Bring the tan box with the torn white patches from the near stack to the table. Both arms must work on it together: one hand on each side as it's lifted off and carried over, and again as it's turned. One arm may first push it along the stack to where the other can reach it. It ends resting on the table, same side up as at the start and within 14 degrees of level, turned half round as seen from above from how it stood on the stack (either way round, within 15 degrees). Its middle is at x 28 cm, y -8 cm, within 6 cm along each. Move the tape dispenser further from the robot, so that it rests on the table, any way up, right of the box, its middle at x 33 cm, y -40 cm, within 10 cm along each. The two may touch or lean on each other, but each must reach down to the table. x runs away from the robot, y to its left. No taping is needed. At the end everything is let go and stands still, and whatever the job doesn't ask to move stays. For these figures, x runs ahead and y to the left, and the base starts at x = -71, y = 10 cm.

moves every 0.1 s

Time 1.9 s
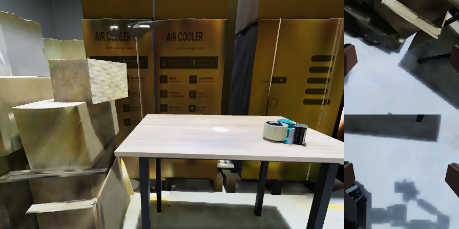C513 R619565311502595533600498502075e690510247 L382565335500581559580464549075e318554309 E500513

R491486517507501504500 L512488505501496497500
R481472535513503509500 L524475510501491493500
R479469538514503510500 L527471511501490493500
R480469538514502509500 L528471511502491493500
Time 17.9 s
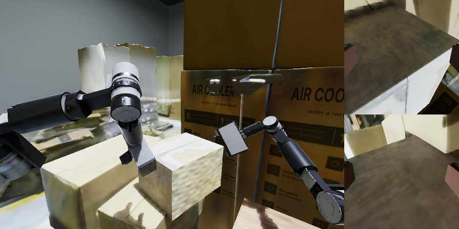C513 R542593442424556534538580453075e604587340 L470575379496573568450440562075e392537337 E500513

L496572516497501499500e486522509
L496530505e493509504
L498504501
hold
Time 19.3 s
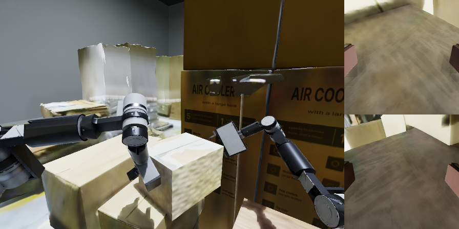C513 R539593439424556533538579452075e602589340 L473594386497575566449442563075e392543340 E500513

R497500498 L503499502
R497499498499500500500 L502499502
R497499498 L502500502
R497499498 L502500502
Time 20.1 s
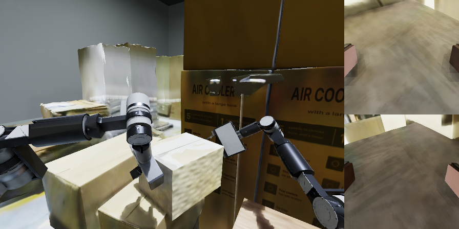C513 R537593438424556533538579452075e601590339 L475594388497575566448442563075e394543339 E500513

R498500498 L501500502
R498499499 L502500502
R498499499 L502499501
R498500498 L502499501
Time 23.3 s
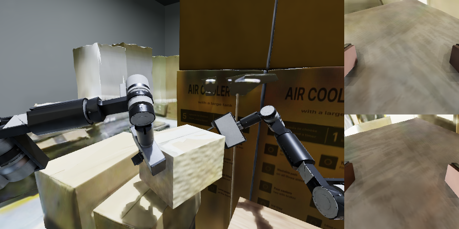C513 R537582437425557534538579452075e601583340 L477583389497575566449442564075e397537337 E500513

R499499499 B497492478
R498499499 B497491478
R498499499 B497491478
R499499499 B497491477
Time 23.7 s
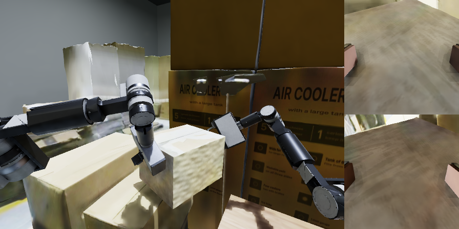C513 R541574430424557532539579452075e607575334 L483575381496575566448442563075e403529328 E500513

R499499499 B497491478
R498499499 B497492478
R498499499 B497492478
R499499499 B497492477
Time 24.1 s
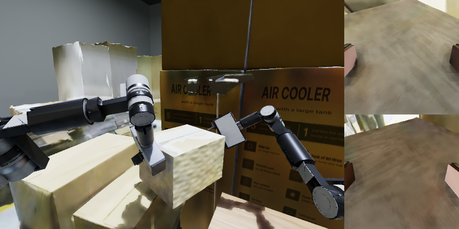C513 R540579438424557532539579452075e606579342 L482579390496575566448442563075e402534337 E500513

R499499499 B497491478
R498498499 B497491477
R498498499 B496491477
R499499499 B496492477
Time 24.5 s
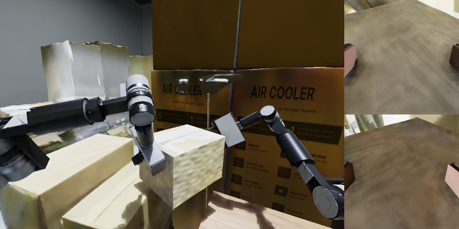C513 R536578436424557532539579452075e602579340 L478579387496575566448442563075e398533334 E500513

R499499499 B496492478
R498499499 B496492478
R498499499 B496492478
R499499499 B496492478
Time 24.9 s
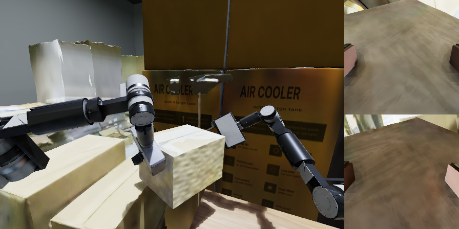C513 R541577436424557532539579452075e607577340 L483577387496575566448442563075e403532334 E500513

R499499499 B496492478
R498498499 B496492478
R498498499 B495492477
R499499499 B495492477
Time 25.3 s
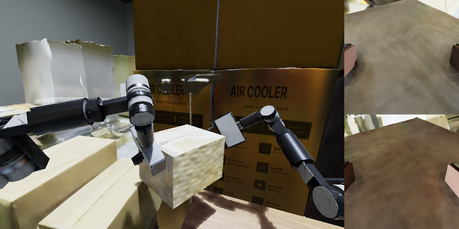C513 R541577435424557532539579452075e607578339 L483578386496575566448442563075e403532333 E500513

R499499499 B495493477
R498499499 B495493477
R498499499 B495493478
R499499499 B494492478
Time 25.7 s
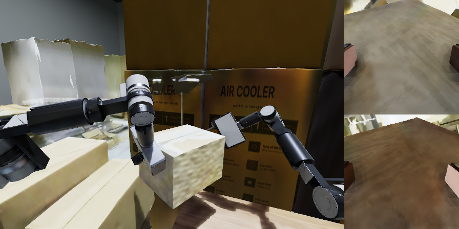C513 R539579431424557532539579452075e605580335 L481580383496575566448442563075e402534329 E500513

R499499499 B494492478
R498498499 B494492478
R498498499 B494492478
R499499499 B495493478
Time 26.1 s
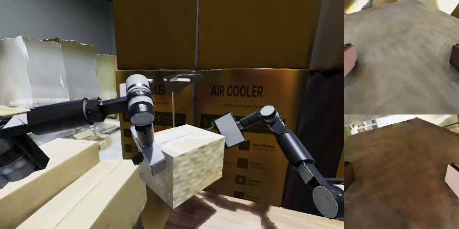C513 R541577435424557532539579452075e607578339 L482578386496575566448442563075e403532333 E500513

R499499499 B495493478
R498499499 B495493477
R498499499 B494492477
R499499499 B494492477
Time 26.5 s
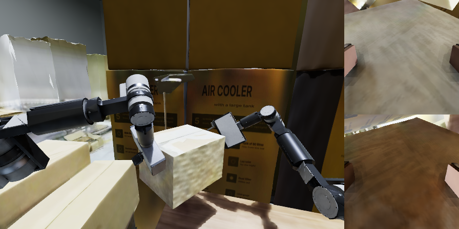C513 R537574438424557532539579452075e603575342 L478575389496575566448442563075e399529336 E500513

R499498499 B494492478
R498498499 B494492478
R498499499 B495492478
R499499499 B495493478
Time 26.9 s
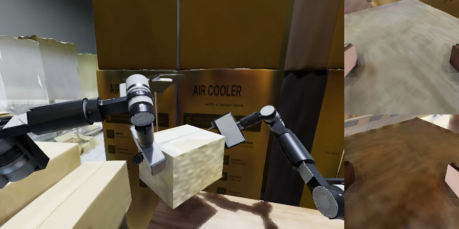C513 R540578436424557532539579452075e606578340 L481578387496575566448442563075e402533333 E500513

R499499499 B495493478
R498499499 B495493477
R498499499 B494492477
R499499499 B494492478
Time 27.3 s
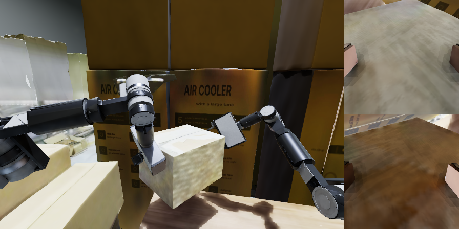C513 R540577435425557533538579452075e605577338 L481577386496575566448442563075e401532334 E500513

R499498499 B494492478
R498498499 B495492478
R498499499 B495492478
R499499499 B495492477
